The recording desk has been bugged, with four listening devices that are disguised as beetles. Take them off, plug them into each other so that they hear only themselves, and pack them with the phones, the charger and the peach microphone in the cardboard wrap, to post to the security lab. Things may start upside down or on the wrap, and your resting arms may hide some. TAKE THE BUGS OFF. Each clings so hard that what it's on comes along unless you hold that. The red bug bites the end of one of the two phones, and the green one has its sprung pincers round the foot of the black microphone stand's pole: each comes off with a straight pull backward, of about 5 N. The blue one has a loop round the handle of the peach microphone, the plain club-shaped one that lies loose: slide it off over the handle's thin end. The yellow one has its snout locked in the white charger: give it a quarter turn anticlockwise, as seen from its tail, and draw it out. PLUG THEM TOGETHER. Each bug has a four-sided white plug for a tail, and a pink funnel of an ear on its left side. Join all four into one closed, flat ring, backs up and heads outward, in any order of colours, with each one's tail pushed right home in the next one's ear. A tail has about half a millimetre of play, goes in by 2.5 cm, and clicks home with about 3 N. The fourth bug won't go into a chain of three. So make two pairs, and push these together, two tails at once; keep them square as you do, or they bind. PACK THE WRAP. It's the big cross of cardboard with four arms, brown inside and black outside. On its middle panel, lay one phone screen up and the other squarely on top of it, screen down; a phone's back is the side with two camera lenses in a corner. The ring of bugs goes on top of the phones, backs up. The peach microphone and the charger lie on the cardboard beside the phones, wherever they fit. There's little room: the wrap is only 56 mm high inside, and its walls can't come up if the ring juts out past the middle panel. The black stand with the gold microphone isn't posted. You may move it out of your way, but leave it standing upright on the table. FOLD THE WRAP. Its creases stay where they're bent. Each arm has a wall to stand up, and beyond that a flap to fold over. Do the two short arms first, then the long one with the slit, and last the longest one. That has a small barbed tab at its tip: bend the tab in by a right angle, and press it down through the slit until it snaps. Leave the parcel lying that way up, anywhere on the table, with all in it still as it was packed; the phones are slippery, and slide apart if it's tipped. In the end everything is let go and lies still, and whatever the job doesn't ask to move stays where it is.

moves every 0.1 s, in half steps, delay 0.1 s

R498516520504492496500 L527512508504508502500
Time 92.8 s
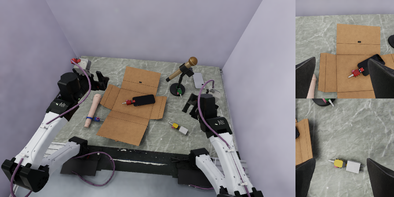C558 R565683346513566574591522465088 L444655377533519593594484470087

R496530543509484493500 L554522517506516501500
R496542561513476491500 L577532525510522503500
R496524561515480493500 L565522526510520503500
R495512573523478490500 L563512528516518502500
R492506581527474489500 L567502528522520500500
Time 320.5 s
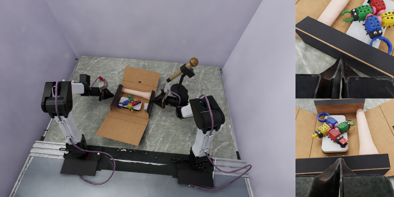C558 R508709374405511529530501596000 L450719388592534521523498403000

R485528509 L506490503
R485530509 L504494502
R489528507 L504500498
R493526507 L503504494
R496524504494504499500 L503504494
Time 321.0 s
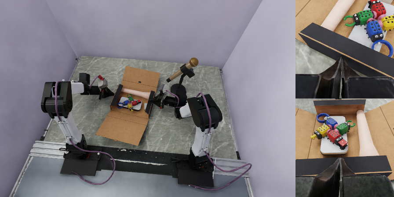C558 R507710374405510529529500596000 L451717390592532521522500403000

R498524504494504499500 L503504494
R498524504492504499500 L503504494
R498524504492504499500 L501504494
R498524504492504499500 L501504494
R500520502494504497500 L501504494
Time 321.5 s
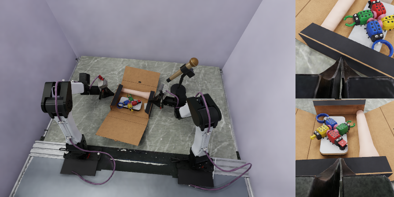C558 R506711374405510529529500596000 L451717390592532521522501402000

R502514502496504498500 L502504496
R504510502 L502504496
R504508500 L502504496
R504508500 L502504496
R504508500 L502504496
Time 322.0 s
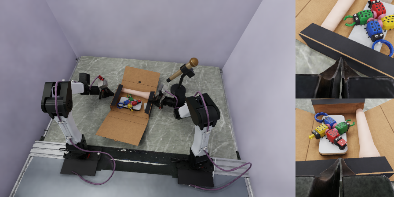C558 R506712375405510530530500595000 L451717390592532521522501402000

R504508500 L502504496
R504508500 L502504496
R504508498 L502504496
R502506498 L502504498
R502506498 L502504498
R502506496 L502504498
R502506498 L502504498
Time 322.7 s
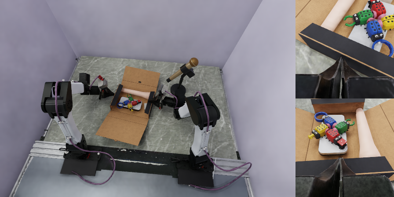C558 R506712375405511530530501595000 L451717390592532521522501402000

R502504496 L502504498
R502504496 L502502498
R502504496 L502504498
R500504496 L502502498
R500504496 L502502498
R500502496
L500504498
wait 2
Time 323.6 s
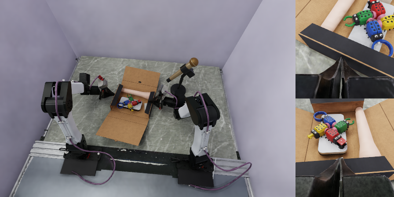C558 R506713375405511531531501595000 L451717389593531521522501402000

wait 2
R498492496 L484494501
R496486498 L469484507
R494470499 L459478510
R492456501 L451472515498496500500
R498438500 L441468530496494498500
R502420500 L428466549494490501500
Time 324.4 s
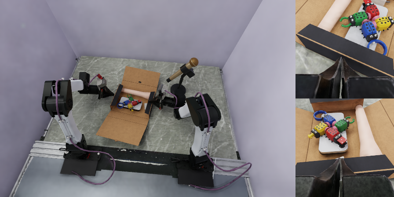C558 R506713374406514531532505595000 L450715388594530516519495402000

R500414502510496503500 L420464572488488499500
R499408506516496504500 L419464576482486498500
R497414508520494504500 L424468567480486496500
R488416501520494500500 L430470567471486495500
R479412492522494494500 L434470568465484491500
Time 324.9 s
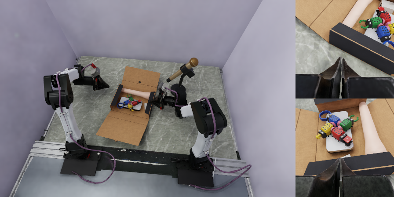C558 R507709372407519530533512594000 L441710402595527517522483404000

R476410496526494496500 L443474558471486495500
R464402483527494487500 L451480553467484493500
R455404472524494480500 L458482550463484491500
R459412474522494480500 L461482552469484493500
R455410466520494476539 L467488555467484493500
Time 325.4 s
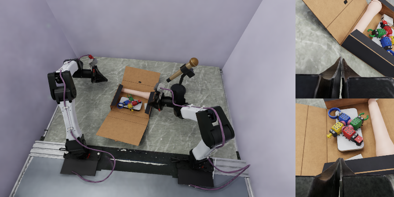C558 R503704364409530527532511594000 L437708414596523517524463410000

R456420464517496472539 L475490551463482493500
R461430466514498473533 L477488552467484495500
R456428456513498471500 L485492558467484493500
R456426454513500471500 L488494565469484493500
R460428464514500475500 L492496561473484494500
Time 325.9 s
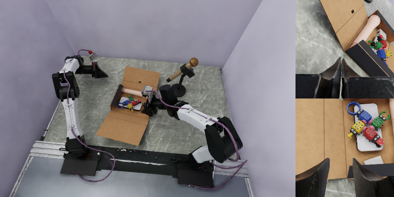C558 R496700352416550522529507595039 L437708422596520518526441423000

R456428460516500474500 L500498564471484495500
R456428458514502475500 L504498568471484495500
R459430468514502481500 L502498568478484496500
R450430460510502479500 L513506571477482494500
R448440459506504477500 L523510572477482494500
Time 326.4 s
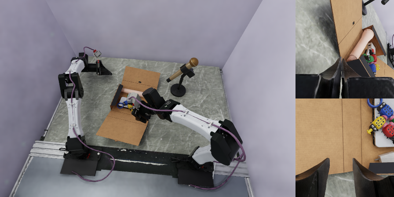C558 R489696339430569519525499597039 L443711429597517518524422442000

R451448466504506480500 L520508568482482496500
R448452457504504480500 L531506569486480497500
R449456451502506478500 L536514567486480497500
R450452460502506484500 L526520562488478499500
R443456453500506484500 L522516562492478501500
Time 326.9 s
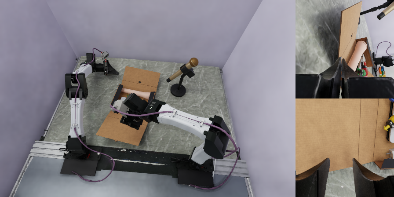C558 R482695328449584516523495597039 L455716434598513516519410461000

R445462447500508480500 L516516561496476502500
R448462455500508484500 L507510558500474504500
R448468457501506486500 L497508555505474506500
R458472460499506490500 L489506553509474507500
R459470468499508494500 L491504549511478509500
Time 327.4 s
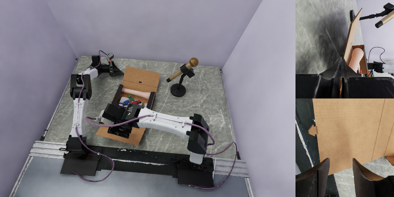C558 R474695316468594513520493598039 L461719437598512517516405472000

R460468478500508500500 L490504545513478509500
R462470481500506502500 L486502543513480509500
R462468481501504506500 L484500542515480509500
R460468484503504508500 L480498540515482509500
R460468486503504510500 L476496542517480508500
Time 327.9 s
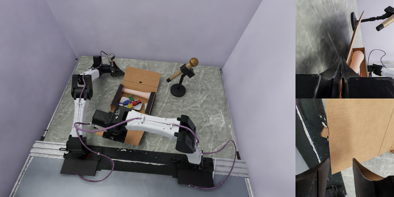C558 R472696312480597512521492597039 L463720437598512518517405474000

R461470488503504510500 L476494542517480508500
R463468493501502514500 L477494538515482509500
R461470494501502514500 L481496532513486507500
R461470492501502514500 L482496524509488505500
R459468494501502516500 L484494518506492503500
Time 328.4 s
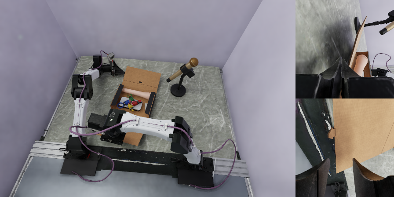C558 R471697309486598512521491597039 L463721440596514523521407471000

R461468496502502518500 L485492511504494502500
R466468499504502518500 L488492505
R464464501504502520500 L496490502
R462464502504502522500 L502492498
R462466502502502522500 L506492495
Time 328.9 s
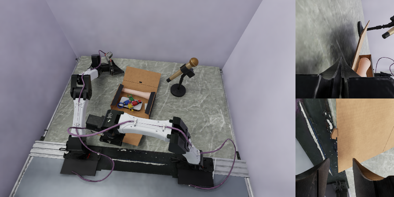C558 R471697308488599512521491597039 L461721443595515527523407470000

R466470501502500520500 L506492497
R472476503501500516500 L504492498
R478482502501500514500 L504492498
R486488499501500510500 L504492498
R494494499 L504492498
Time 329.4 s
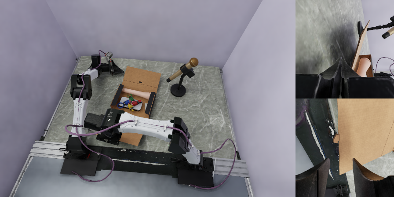C558 R467694309481597513523492597039 L461721443595515527523407470000

R500494498 L504492498
R504494498 L504492498
R508496497 L504492498
R508496497 L504492498
R508498497 L504492498
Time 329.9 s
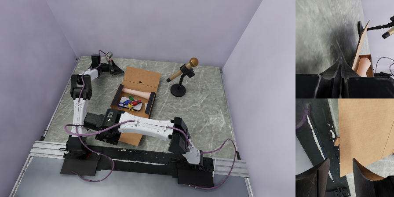C558 R466694309478597513523492597039 L461721443595515527523407470000

R506500497 L504492498
R504506498 L504492498
R504508498 L502494498
R504508498 L500494498
R502506500 L500494500
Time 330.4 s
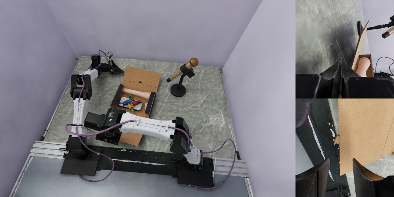C558 R466693309478597513523492597039 L461721442595515527523407470000

L500494500
hold
hold
hold
hold
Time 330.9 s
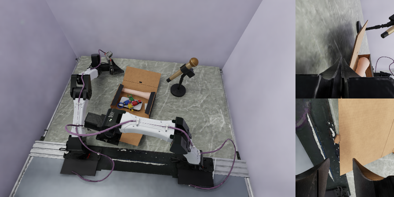C558 R466693309478597513523492597039 L461719442595514527523408469000

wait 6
R494500499
R488498497500502498500
R480512500
R476530500
R486538497497502494500
R486540499
R486536499
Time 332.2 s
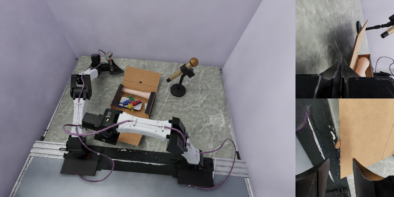C558 R464695309479597513523492597039 L461720442595514527523408469000

R486532501
R488536501
R490540501
R490542501
R492538501
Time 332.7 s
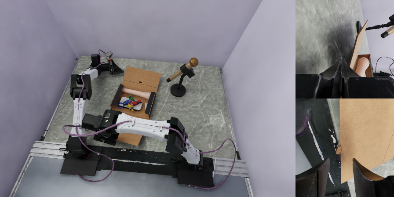C558 R462697309478597513523492597039 L461720442595514527523408469000

R492540503
R492540503
R494536503
R496534500
R498528500
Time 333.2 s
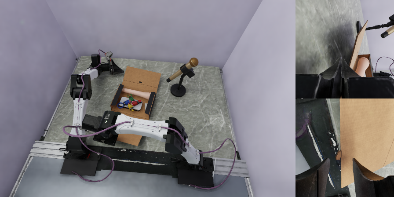C558 R461699309478597513523492597039 L461720442595514527523408469000

R498526500
R500526500
R500526500
R500524500
R498516500
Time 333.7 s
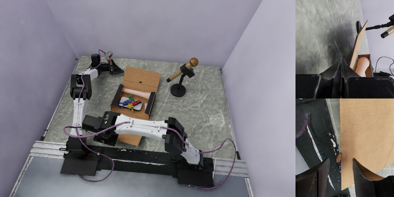C558 R461701309479597513523492597039 L461720442595514527523408469000

R498506500
hold
R500496500
R502496498
R502496498
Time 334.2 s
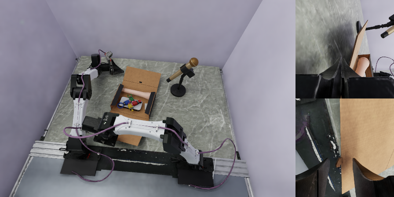C558 R461704309480597513524492597039 L461720442595514527523408469000

R502496500
R502496500
R502496500
R502496500
R500496500
R500494500
R500494500
R500494500500500502461
R500496500500500502461
R500496500500500500474
R500496500
R500494502
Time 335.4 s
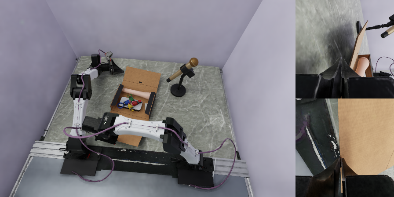C558 R461704309480597512524493597003 L461720442595514527523408469000

R500496500
R500494502488500505498
R500492504475500508498
R500492504463500510498
R500490502453500512498
R500488502451498515498
R500488502449498515498
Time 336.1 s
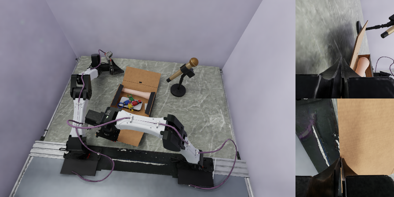C558 R461703310476597498525508597003 L461720442595514527523408469000

R500488502449498515498
R500490502449498515498
R500494500447498513498
R500498498447498513498
R498502496445498511498
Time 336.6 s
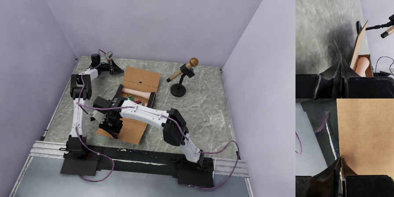C558 R462701311468591473524536590003 L461720442595514527523408469000

R498502496443498511498
R497502494457498508498
R499500494468498505498
R499500494482498502498
R499500494486498501498
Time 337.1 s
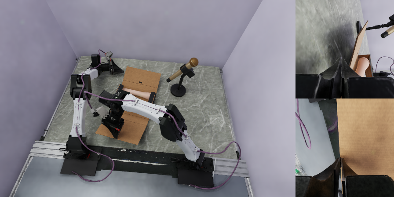C558 R462701312463581454522555580003 L461720442595514527523408469000

R499500494486498501498
R499500494486498501498
R499500494488498499517
R499500494492498499517
R501500494496498500515
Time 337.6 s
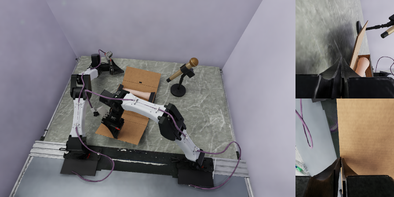C558 R461701311463578450521560577011 L461720442595514527523408469000

hold
R500506502
R502506504
R502506504
R502506504
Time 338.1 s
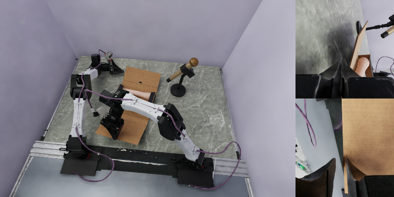C558 R461700311463577448521562576019 L461720442595514527523408469000

R500506504
R505496508
R507484513
R512474519
R516464525
